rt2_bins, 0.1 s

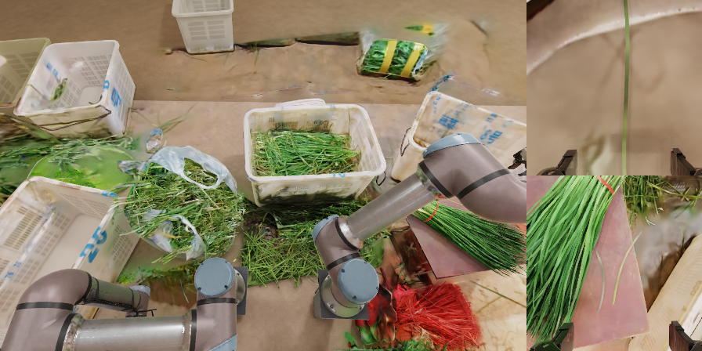R 400 -879 550, 0 0 -100, 100 0 0, 88. L -179 631 44, 0 0 -100, -68 73 0, 87. Camera -174 49 1438, 54 3 -84, 3 -100 -1

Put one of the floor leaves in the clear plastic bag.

0 128 128 128 128 128 128 121 128 128 126 128 128 128 119
